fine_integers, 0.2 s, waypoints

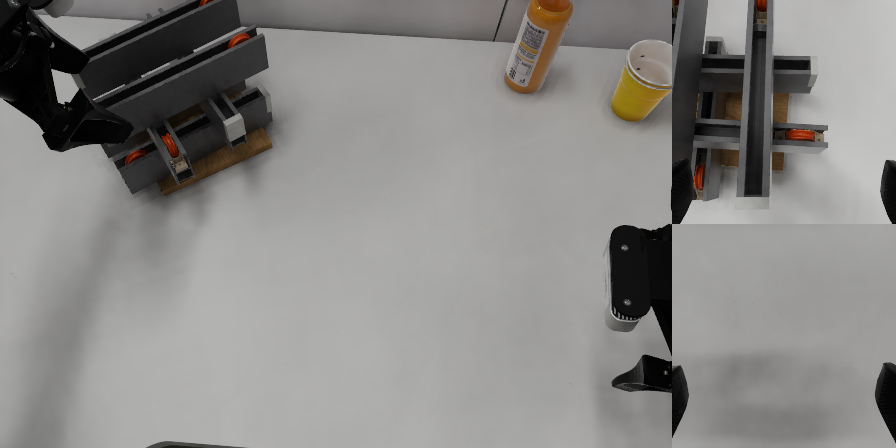R 249 -275 105, -1 25 -97, 100 -7 -3, 98. L 396 244 205, 35 -47 -81, -77 -64 4, 99. Camera 25 -23 687, 47 5 -88, 10 -100 0
24903,-27521,10533,-21501,-20039,-2474,9824,39613,24379,20506,24872,-11443,7733,9859

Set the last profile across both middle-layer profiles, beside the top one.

24881,-27516,10528,-21505,-20031,-2467,9900,39480,24279,20891,24826,-11559,7871,9900
